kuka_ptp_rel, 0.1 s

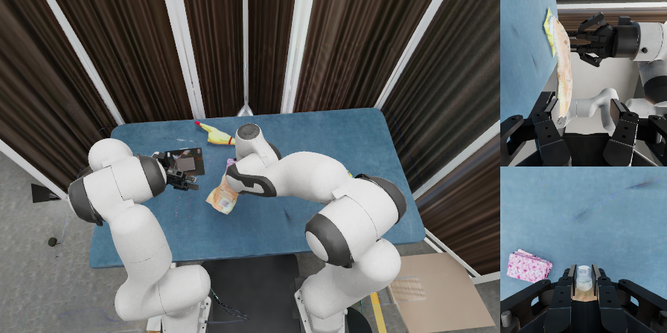R joints 29 2 1 -138 -1 140 67, 428 -9 170, 1 -1 -100, -99 -14 -1, 19. L joints 11 28 14 -123 -55 68 26, 395 202 211, -27 -96 -2, -1 -2 100, 60. Camera -112 22 1262, 48 -3 -88, -6 -100 0

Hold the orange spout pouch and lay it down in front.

R: PTP_REL {A1 0.00, A2 -0.20, A3 -0.10, A4 -0.11, A5 0.01, A6 -0.17, A7 -0.74}
R: GRIP(0.0)
L: PTP_REL {A1 -0.81, A2 1.06, A3 -1.01, A4 1.46, A5 -0.02, A6 0.08, A7 -0.54}
L: GRIP(60.0)
